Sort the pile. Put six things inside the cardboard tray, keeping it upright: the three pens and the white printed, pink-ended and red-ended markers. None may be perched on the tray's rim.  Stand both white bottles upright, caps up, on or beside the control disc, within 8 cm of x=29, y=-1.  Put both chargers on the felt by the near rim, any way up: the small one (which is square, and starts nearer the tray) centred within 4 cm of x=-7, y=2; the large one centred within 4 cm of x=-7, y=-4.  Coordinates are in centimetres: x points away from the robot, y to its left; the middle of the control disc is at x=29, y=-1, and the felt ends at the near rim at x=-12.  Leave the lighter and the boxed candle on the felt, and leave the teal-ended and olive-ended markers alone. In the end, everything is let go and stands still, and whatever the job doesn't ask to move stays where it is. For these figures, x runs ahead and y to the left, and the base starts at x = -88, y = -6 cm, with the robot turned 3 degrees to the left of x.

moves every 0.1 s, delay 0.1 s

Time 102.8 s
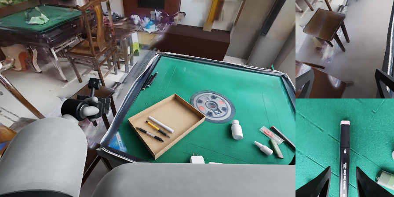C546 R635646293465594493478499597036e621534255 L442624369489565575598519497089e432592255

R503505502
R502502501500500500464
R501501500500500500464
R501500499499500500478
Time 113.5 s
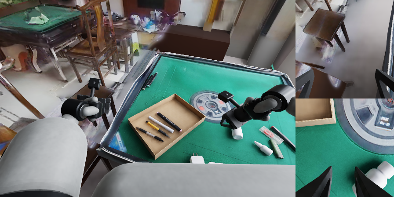C546 R588631340482593531587500549032e621552256 L442624369489565575598519497089e432592255

R536501489499504500500
R538501489499504500500
R540500490499504499500
R540499490499504499500
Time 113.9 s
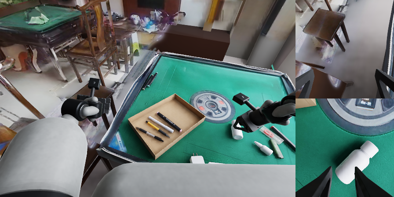C546 R601632336484593532589500545032e624539254 L442624369489565575598519497089e432592255

R539499490499505500500
R539501489499505500500
R538500489499505500500
R537499490500504500500
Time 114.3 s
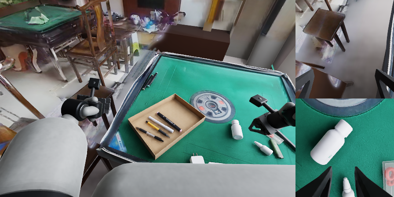C546 R616632332485594532591501541032e623529254 L442624369489565575598519497089e432592255

R538498491500504500500
R538498492500505499505
R538497492500505500505
R536498492500505500500
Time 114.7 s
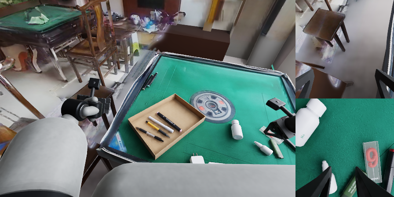C546 R630632328487594532593501536036e623524254 L442624369489565575598519497089e432592255

R538497492500505500500
R537497493501505500500
R536498492501504500500
R522498495
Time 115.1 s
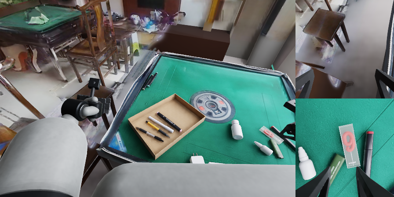C546 R644631325489594534595500531037e622523254 L442624369489565575598519497089e432592255

R518500495500502500500
R517502495500502501500
R522502495500503500500
R516502496
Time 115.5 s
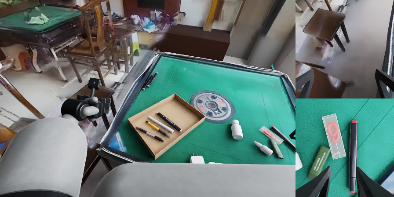C546 R652632322490594533596501527037e623524254 L442624369489565575598519497089e432592255

R509504499
R506505501
R503507500501501500500
R503507499
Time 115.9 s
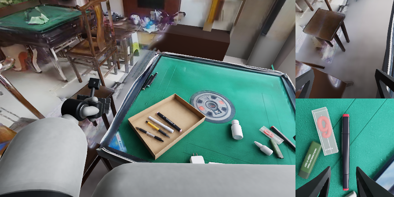C546 R654634322490594533596501527037e623527253 L442624369489565575598519497089e432592255

R505506500
R505505501
R503504500
R502502499
